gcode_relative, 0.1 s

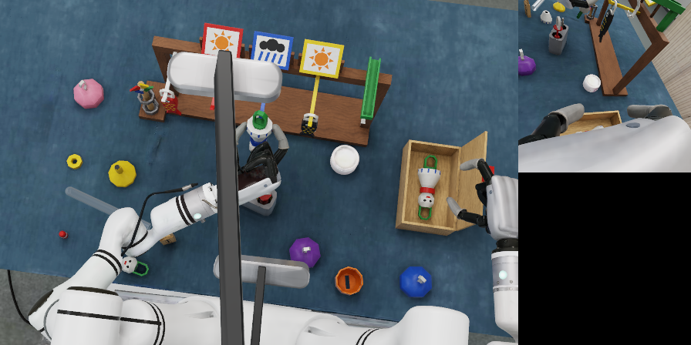R 310 -326 237, 44 70 -57, 89 -24 39, 52, tips -3 86 134, -15 131 153, -14 79 81, -30 80 71, -46 83 61. L 381 41 231, 99 2 16, 2 -100 -3, 45, tips 1 85 130, 20 127 149, 18 80 81, 34 81 71, 54 79 71. Camera -4 -1 1354, 26 3 -97, 11 -99 0

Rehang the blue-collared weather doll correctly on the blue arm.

T1 G91 G1 X0.0 Y0.0 Z0.0 A0.0 B0.0 C0.0 S57.8
T2 G91 G1 X4.5 Y0.4 Z-1.0 A0.0 B0.0 C0.0 S0.0
